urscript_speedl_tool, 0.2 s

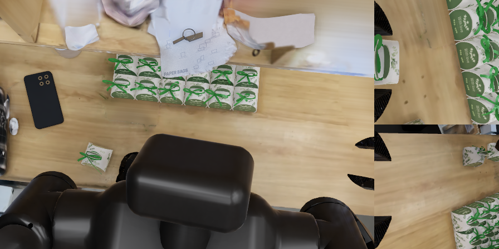R 437 1087 113, -61 77 20, 31 -1 95, 77. L -109 1199 123, 24 77 59, 92 1 -39, 75. Camera 1267, 0 98 19, 100 0 0

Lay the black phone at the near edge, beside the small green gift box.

speedl(in_tool([0.000, 0.000, 0.000, 0.00, 0.00, 0.00]), a=5) # right
rq_move(69) # right
speedl(in_tool([0.005, 0.001, -0.002, 0.00, -0.01, 0.01]), a=5) # left
rq_move(68) # left
